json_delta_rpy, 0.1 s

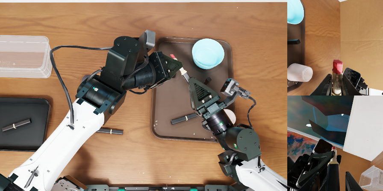R 283 -83 289, 77 56 30, 37 -1 -93, 28. L 322 -45 305, 39 -84 -38, -4 -43 90, 9. Camera 26 42 908, 34 0 -94, 0 -100 0

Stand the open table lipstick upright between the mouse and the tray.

{"right": {"position": {"x": 0.0, "y": 0.0, "z": -0.5}, "rotation": {"roll": -0.2, "pitch": -0.1, "yaw": -0.1}, "grip": 0.49}, "left": {"position": {"x": 5.2, "y": 4.0, "z": 1.9}, "rotation": {"roll": 0.0, "pitch": -0.2, "yaw": 0.0}, "grip": 0.02}}
